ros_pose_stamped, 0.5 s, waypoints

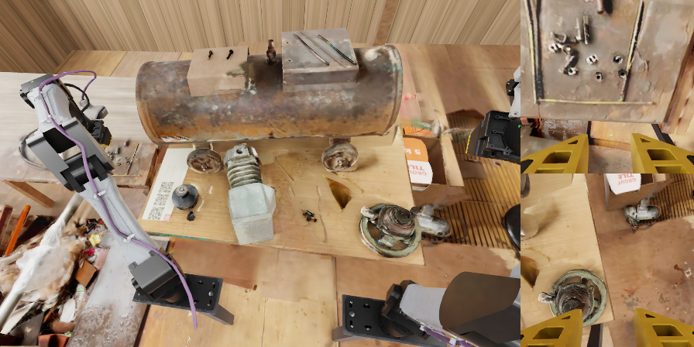R 254 -350 297, 43 -10 -90, -20 -98 1, 29. L 378 604 75, 14 4 -99, 18 -98 -2, 23. Camera -90 -20 694, 54 14 -83, 14 -99 -7
right_pose: {position: {x: 0.2543, y: -0.3501, z: 0.2969}, orientation: {x: 0.969, y: -0.097, z: 0.225, w: 0.027}}
right_gripper: {position: 0.0293}
left_pose: {position: {x: 0.3775, y: 0.6043, z: 0.0747}, orientation: {x: -0.993, y: -0.090, z: -0.073, w: 0.015}}
left_gripper: {position: 0.0231}

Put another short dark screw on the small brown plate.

right_pose: {position: {x: 0.2542, y: -0.3498, z: 0.2972}, orientation: {x: 0.969, y: -0.097, z: 0.224, w: 0.027}}
right_gripper: {position: 0.0290}
left_pose: {position: {x: 0.3394, y: 0.5577, z: 0.1920}, orientation: {x: -0.994, y: -0.051, z: -0.092, w: 0.043}}
left_gripper: {position: 0.0222}
